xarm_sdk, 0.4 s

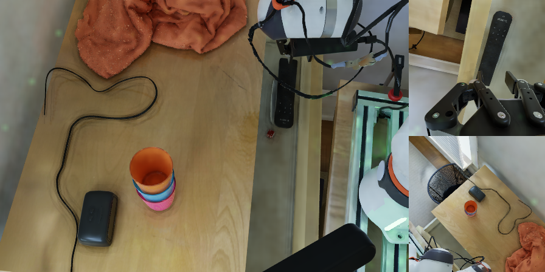R 218 -336 -22, -1 0 -100, 95 30 -1, 43. Camera 298 394 967, 9 -43 -90, -98 -21 0
arm.set_servo_cartesian([218.0, -335.9, -22.2, -179.5, 0.1, 107.5])
arm.set_gripper_position(416)

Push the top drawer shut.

arm.set_servo_cartesian([173.5, -323.6, -5.3, -179.8, 0.0, 145.3])
arm.set_gripper_position(221)
